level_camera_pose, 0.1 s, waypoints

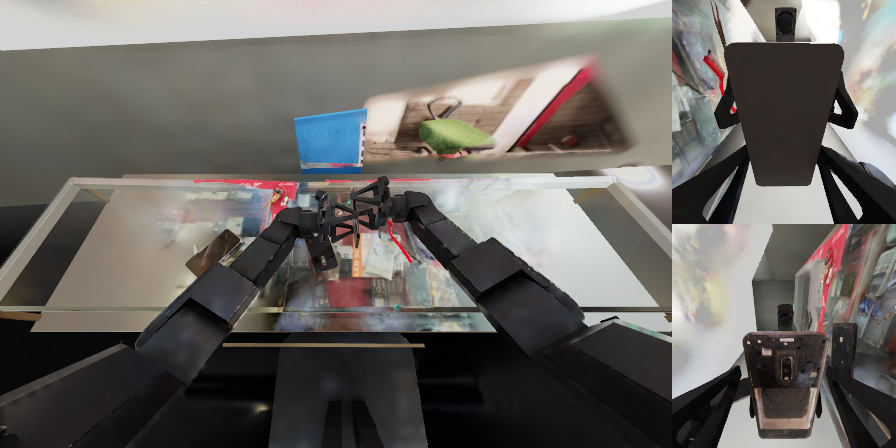R 40 477 338, -100 1 0, 1 100 0, 95. L 37 481 291, 100 0 0, 0 -100 1, 73. Base. Camera 611, -2 86 51, 100 2 0
R510619334400501500501600500095 L509620323600500500500400501073 B500500500

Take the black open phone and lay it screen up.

R510619334400500499500600501095 L509620323600500500500400501032
